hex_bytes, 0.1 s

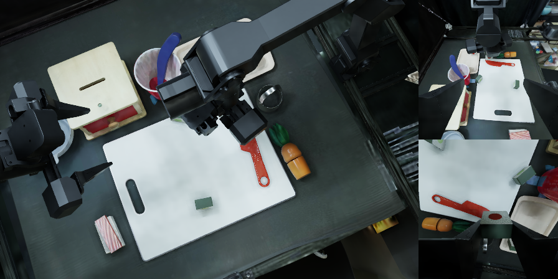R 29 732 232, 4 100 1, -62 2 78, 35. L -173 557 128, 71 61 34, 43 0 -90, 86. Camera 870, 0 98 22, 100 0 0

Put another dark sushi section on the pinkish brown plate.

794896831800810853ACE800800800800800800000
